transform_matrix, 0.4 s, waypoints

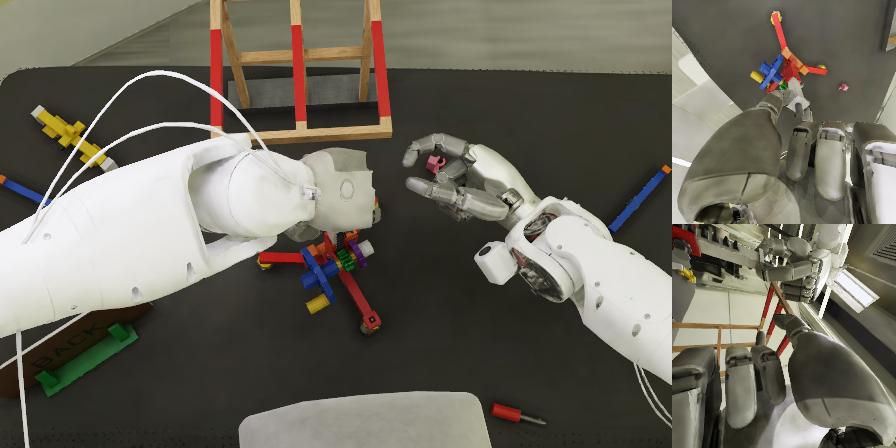R 502 -50 239, -6 99 15, -90 -12 42, 25, tips -49 -74 196, -45 -105 196, -28 -73 100, -8 -77 94, 10 -85 84. L 443 43 234, 25 9 -96, 44 -90 2, 22, tips -48 77 193, -47 109 192, -28 77 99, -7 79 94, 11 85 83. Camera 170 35 1015, 32 1 -95, 2 -100 0
right matrix: -0.436 -0.898 -0.058 0.502 0.106 -0.116 0.988 -0.050 -0.893 0.425 0.146 0.239; gripper: 0.025; thumb: -0.049 -0.074 0.196; index: -0.045 -0.105 0.196; middle: -0.028 -0.073 0.100; ring: -0.008 -0.077 0.094; little: 0.010 -0.085 0.084
left matrix: 0.865 0.436 0.248 0.443 0.427 -0.899 0.095 0.043 0.264 0.024 -0.964 0.234; gripper: 0.022; thumb: -0.048 0.077 0.193; index: -0.047 0.109 0.192; middle: -0.028 0.077 0.099; ring: -0.007 0.079 0.094; little: 0.011 0.085 0.083

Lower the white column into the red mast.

right matrix: -0.436 -0.898 -0.058 0.502 0.106 -0.115 0.988 -0.051 -0.894 0.424 0.145 0.240; gripper: 0.028; thumb: -0.048 -0.074 0.196; index: -0.045 -0.104 0.196; middle: -0.028 -0.073 0.099
left matrix: 0.864 0.437 0.250 0.444 0.427 -0.899 0.094 0.043 0.266 0.025 -0.964 0.228; gripper: 0.000
